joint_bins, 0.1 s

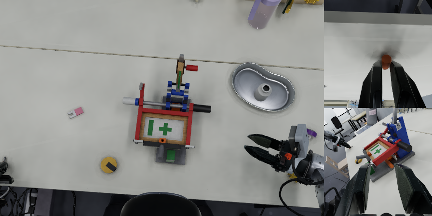R joints 0 -88 19 4 91 1 70, 233 -191 143, 37 92 -11, 80 -38 -46, 31. L joints 43 100 3 16 91 -16 26, 169 418 14, 42 2 -91, -2 100 1, 10. Camera 68 2 925, 29 1 -96, 5 -100 0

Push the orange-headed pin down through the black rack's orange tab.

128 128 128 128 128 128 128 99 125 122 139 128 135 120 130 0
